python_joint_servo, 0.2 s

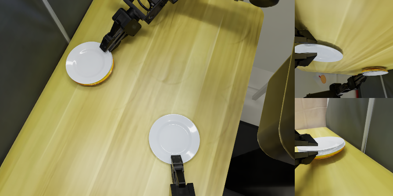R joints -11 -20 -1 -72 -88 66 -4, 449 -141 43, 43 78 -46, -22 -40 -89, 13. L joints 45 17 12 -116 66 61 -20, 137 121 22, 35 -82 -46, 17 -43 89, 21. Camera 186 212 691, 12 -34 -93, -94 -34 0
right.servo_j([-0.193, -0.347, -0.018, -1.264, -1.544, 1.152, -0.068])
right.gripper.move(0.013)
left.servo_j([0.782, 0.294, 0.216, -2.029, 1.159, 1.070, -0.358])
left.gripper.move(0.021)

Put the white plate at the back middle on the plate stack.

right.servo_j([-0.191, -0.301, -0.066, -1.340, -1.654, 1.183, -0.402])
right.gripper.move(0.014)
left.servo_j([0.782, 0.320, 0.194, -2.023, 1.181, 1.050, -0.343])
left.gripper.move(0.022)
